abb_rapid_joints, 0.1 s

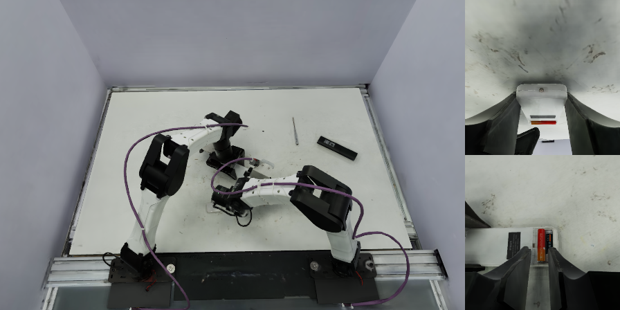R joints 62 115 68 -47 66 98, 278 -66 45, 81 -43 -40, -50 -86 -8, 19. L joints -34 132 103 -61 9 -94, 339 9 15, -7 -13 -99, 87 -50 0, 54. Camera -170 19 950, 52 0 -85, -2 -100 -2
T_ROB_R: MoveAbsJ [62.5,114.6,67.9,-46.8,66.3,98.1], vmax, fine, tool0;
T_ROB_R: g_MoveTo 19.3;
T_ROB_L: MoveAbsJ [-33.7,132.0,103.3,-60.6,8.7,-94.3], vmax, fine, tool0;
T_ROB_L: g_MoveTo 53.8;

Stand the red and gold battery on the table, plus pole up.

T_ROB_R: MoveAbsJ [61.4,114.9,67.8,-45.3,65.7,96.0], vmax, fine, tool0;
T_ROB_R: g_MoveTo 18.5;
T_ROB_L: MoveAbsJ [-33.7,132.5,103.6,-60.2,9.1,-95.0], vmax, fine, tool0;
T_ROB_L: g_MoveTo 35.3;
